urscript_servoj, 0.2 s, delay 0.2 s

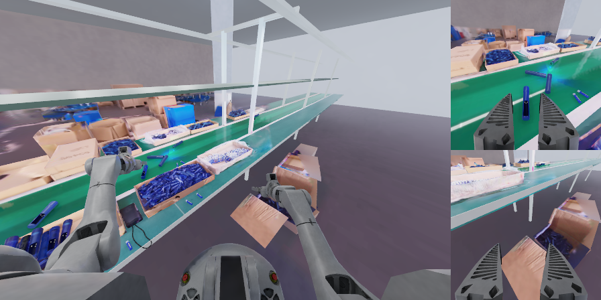R joints -68 0 0 -102 1 -55 1, 502 -222 -54, 75 3 -66, 2 -100 -2, 119. L joints 49 17 -24 -89 -2 59 -8, 558 579 100, 77 30 -56, 36 -93 0, 74. Base. Camera -120 26 597, 87 0 -50, 0 -100 0
servoj([-1.1947, -0.0039, 0.0011, -1.7793, 0.0119, -0.9532, 0.0188]) # right
rq_move(2) # right
servoj([0.8574, 0.2982, -0.4141, -1.5584, -0.0360, 1.0255, -0.1321]) # left
rq_move(98) # left
set_base([0.000, 0.000, 0.0000])

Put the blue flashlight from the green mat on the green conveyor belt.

halt
